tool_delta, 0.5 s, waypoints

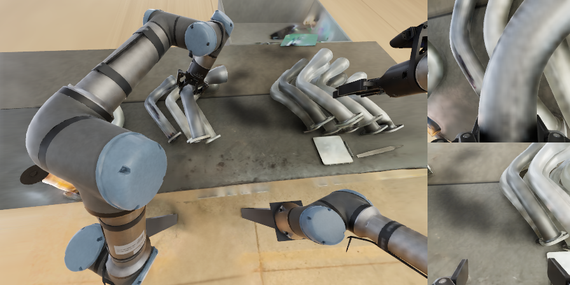R 430 323 322, -1 87 49, 100 -1 5, 88. L -116 505 484, -49 86 -15, 86 50 3, 58. Camera 749, 3 91 42, 100 -3 0

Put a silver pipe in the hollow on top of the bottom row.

L559487567498483472460
